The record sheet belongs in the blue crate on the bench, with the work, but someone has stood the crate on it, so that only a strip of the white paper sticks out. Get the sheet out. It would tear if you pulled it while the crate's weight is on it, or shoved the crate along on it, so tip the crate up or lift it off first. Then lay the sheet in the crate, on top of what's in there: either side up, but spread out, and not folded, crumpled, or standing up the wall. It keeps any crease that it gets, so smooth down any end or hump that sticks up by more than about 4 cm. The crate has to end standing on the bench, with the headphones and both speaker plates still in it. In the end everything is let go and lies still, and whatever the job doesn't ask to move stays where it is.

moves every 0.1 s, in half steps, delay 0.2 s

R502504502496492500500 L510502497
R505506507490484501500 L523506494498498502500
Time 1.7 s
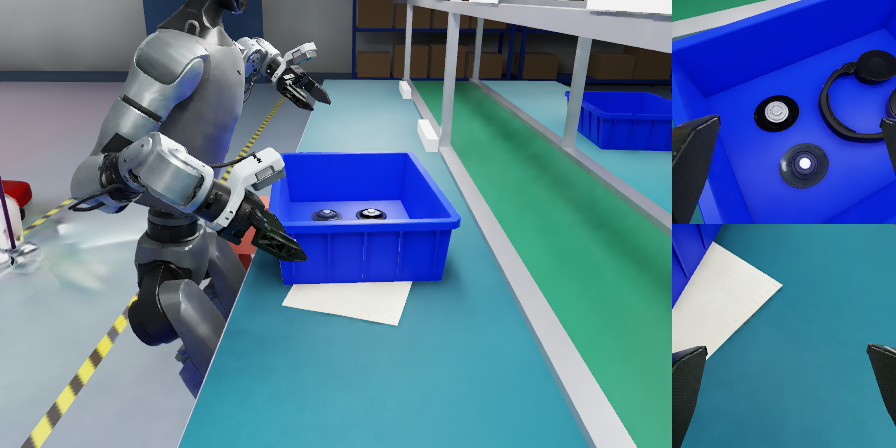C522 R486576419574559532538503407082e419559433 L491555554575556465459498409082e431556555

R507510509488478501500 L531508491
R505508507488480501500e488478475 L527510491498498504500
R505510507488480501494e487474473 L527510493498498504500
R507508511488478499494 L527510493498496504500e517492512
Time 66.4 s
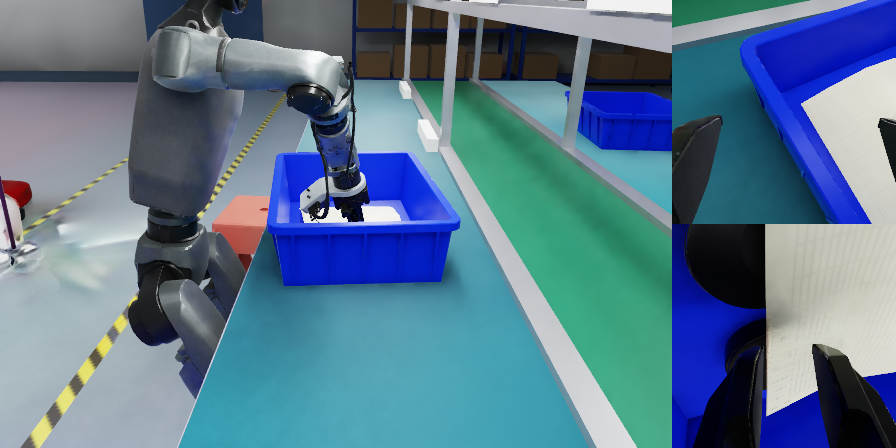C522 R511601493520594528494472596024e492526446 L506565583574552457455491411080e440536568

hold
hold
R500464500500500500519
R500428500500500500519
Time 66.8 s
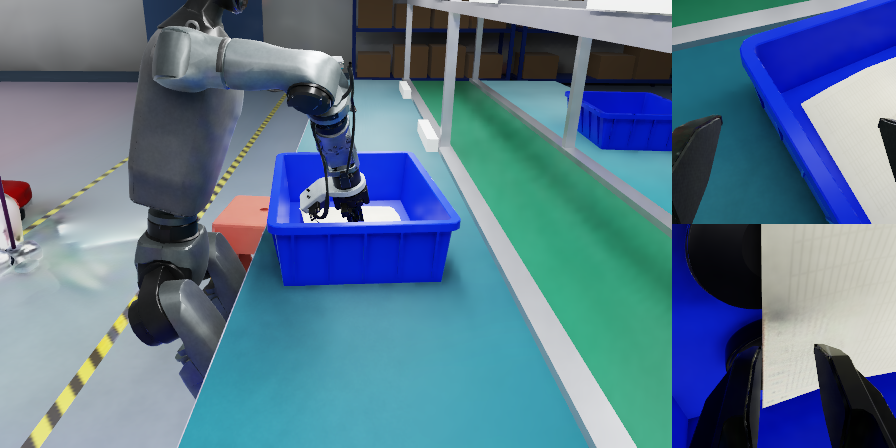C522 R511601492520594528495473596025e492525446 L506565583574552457455491411080e440536568

R498400504500500500529
R491398507502498502520
R487398509502498504529
R489400509502498504520
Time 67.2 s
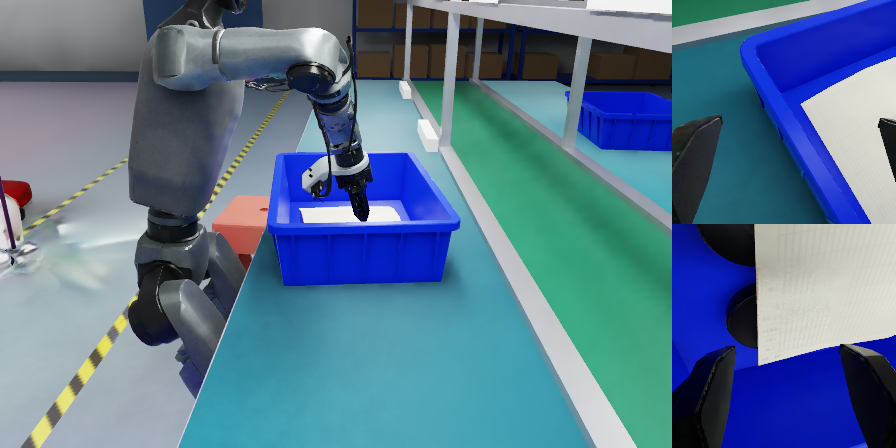C522 R512589491522594527495474596057e492517443 L506565583574552457455491411080e440536568

R491434507502498502511e490474483
R491472507e497498490
R495492508
R502494504
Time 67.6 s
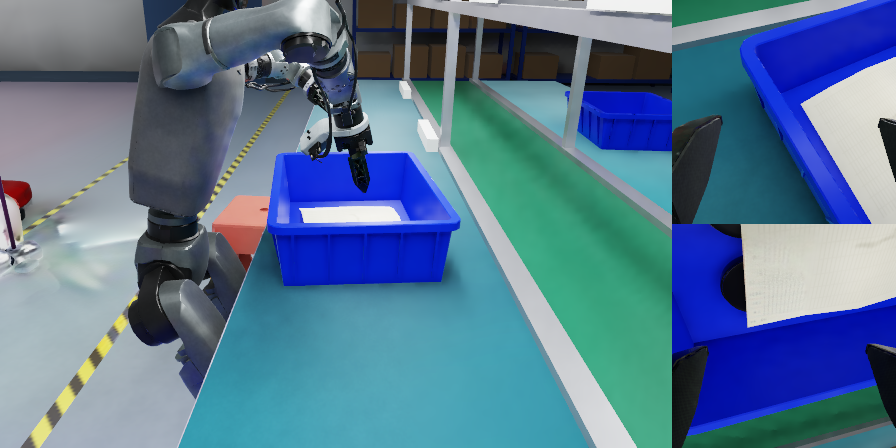C522 R511575492520594527495473596081e489509440 L506565583574552457455491411080e440536568

R504494504
R504496504
R504496502
hold
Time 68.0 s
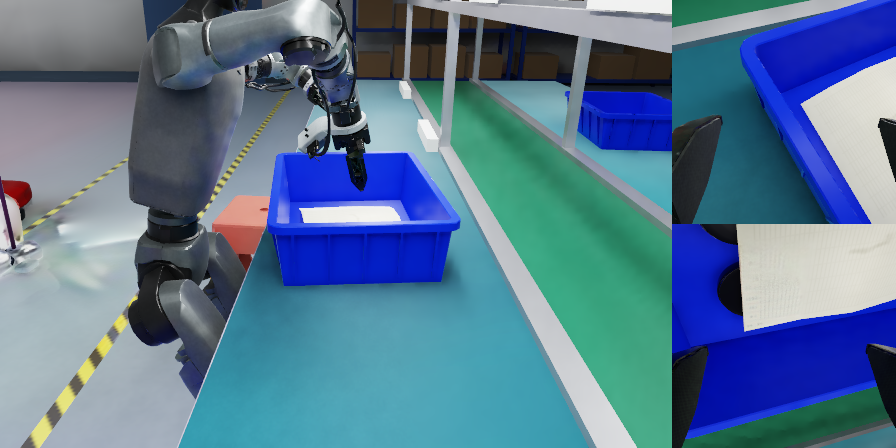C522 R511575492520594528494473596081e489509439 L506565583574552457455491411080e440536568

hold
hold
hold
hold
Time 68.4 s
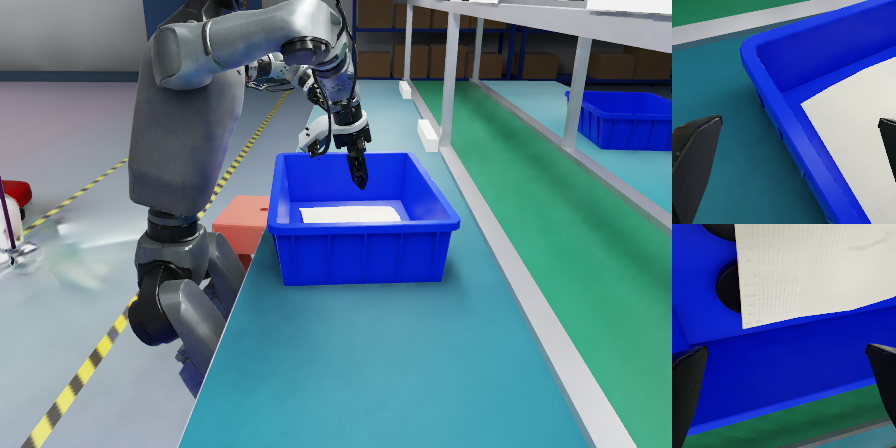C522 R511574492520594528494473596081e489509439 L506565583574552457455491411080e440536568

hold
hold
hold
hold
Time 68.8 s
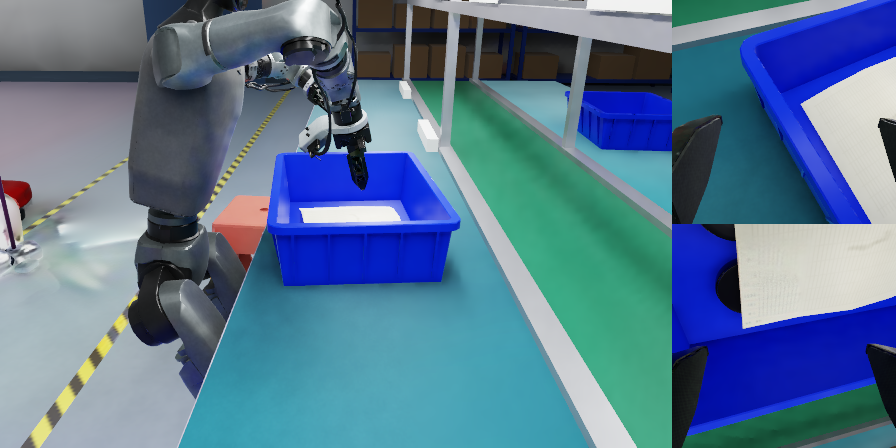C522 R511574492520594528494473596081e489509439 L506565583574552457455491411080e440536568

hold
hold
hold
hold
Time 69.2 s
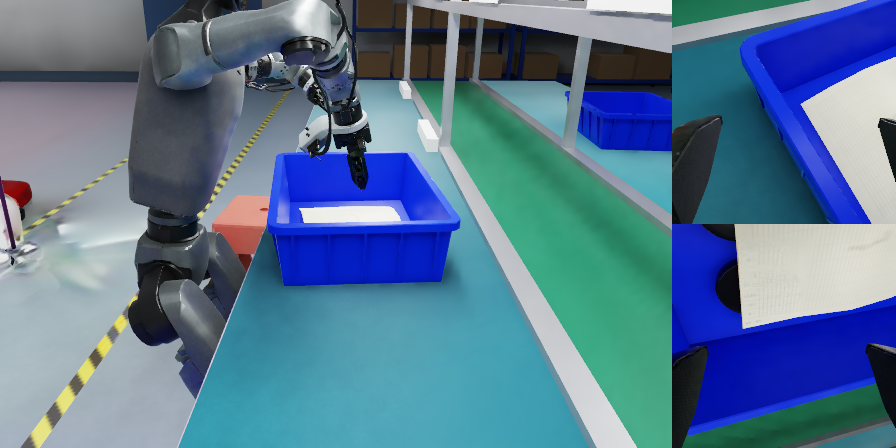C522 R511574492520594528494473596081e489509439 L506565583574552457455491411080e440536568

hold
hold
